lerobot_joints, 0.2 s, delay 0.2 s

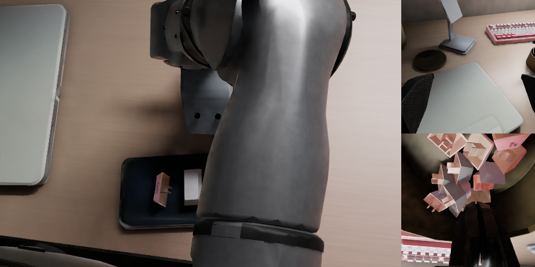R joints -106 -21 130 12 -10 0 32, 324 -34 31, 36 0 -93, -5 100 -2, 0. L joints 15 18 73 -38 -20 46 -82, 169 279 190, 90 -36 -26, -36 -93 3, 82. Camera 20 -212 708, 28 27 -92, 17 -96 -23
{"right_j1.pos": -106.5, "right_j2.pos": -20.6, "right_j3.pos": 130.1, "right_j4.pos": 11.8, "right_j5.pos": -9.7, "right_j6.pos": -0.3, "right_j7.pos": 31.9, "right_grip.pos": 0, "left_j1.pos": 14.8, "left_j2.pos": 18.3, "left_j3.pos": 73.0, "left_j4.pos": -38.4, "left_j5.pos": -20.3, "left_j6.pos": 45.9, "left_j7.pos": -82.3, "left_grip.pos": 100}

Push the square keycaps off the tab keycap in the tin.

{"right_j1.pos": -106.4, "right_j2.pos": -22.3, "right_j3.pos": 129.0, "right_j4.pos": 11.0, "right_j5.pos": -11.1, "right_j6.pos": -3.4, "right_j7.pos": 37.5, "right_grip.pos": 0, "left_j1.pos": 14.8, "left_j2.pos": 18.3, "left_j3.pos": 73.0, "left_j4.pos": -38.4, "left_j5.pos": -20.3, "left_j6.pos": 45.9, "left_j7.pos": -82.3, "left_grip.pos": 100}
